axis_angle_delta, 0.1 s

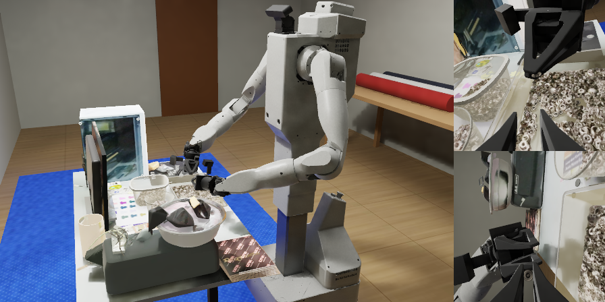R 538 -20 147, 28 94 -20, 8 -23 -97, 9. L 536 37 128, 29 -94 -20, -93 -23 -27, 21. Base. Camera 985 1687 893, -32 -88 -34, -94 34 0

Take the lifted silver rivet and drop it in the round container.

right position: 0.0 0.0 -0.1; rotation: -0.72 0.67 -0.19 0.3; gripper: 0.4
left position: 0.1 -0.1 0.1; rotation: 0.75 -0.63 -0.22 0.3; gripper: 2.1
base: 0.0 0.0 0.0
